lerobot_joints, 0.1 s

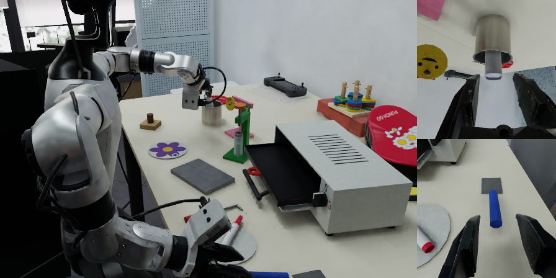R joints 60 -93 13 -15 83 -53 -5, 189 -352 69, 90 -7 -43, -7 -100 1, 39. L joints -63 76 -57 1 51 -4 -77, 357 328 123, 44 55 -71, -79 61 -1, 38. Camera -17 -776 510, 30 85 -42, 94 -33 0
{"right_j1.pos": 60.2, "right_j2.pos": -92.8, "right_j3.pos": 13.2, "right_j4.pos": -15.3, "right_j5.pos": 82.5, "right_j6.pos": -53.2, "right_j7.pos": -5.1, "right_grip.pos": 47, "left_j1.pos": -62.9, "left_j2.pos": 76.4, "left_j3.pos": -57.0, "left_j4.pos": 0.8, "left_j5.pos": 50.7, "left_j6.pos": -3.9, "left_j7.pos": -76.7, "left_grip.pos": 46}

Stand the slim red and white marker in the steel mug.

{"right_j1.pos": 60.2, "right_j2.pos": -92.8, "right_j3.pos": 13.2, "right_j4.pos": -15.3, "right_j5.pos": 82.5, "right_j6.pos": -53.2, "right_j7.pos": -5.1, "right_grip.pos": 49, "left_j1.pos": -63.0, "left_j2.pos": 77.4, "left_j3.pos": -55.9, "left_j4.pos": -3.1, "left_j5.pos": 49.1, "left_j6.pos": -2.4, "left_j7.pos": -79.3, "left_grip.pos": 47}
